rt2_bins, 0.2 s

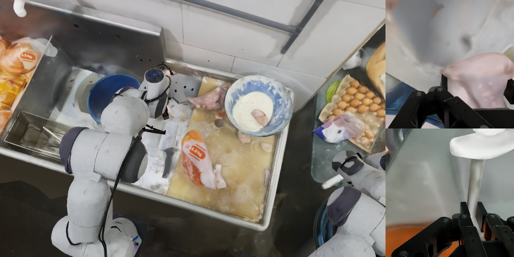R 578 -654 193, 17 -19 -97, 74 67 0, 15. L 584 296 251, 0 0 -100, -83 -56 0, 68. Camera 154 30 1518, 29 8 -95, 27 -96 0

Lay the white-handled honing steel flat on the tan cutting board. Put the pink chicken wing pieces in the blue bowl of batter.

0 128 128 128 128 128 128 255 128 128 128 128 128 128 175
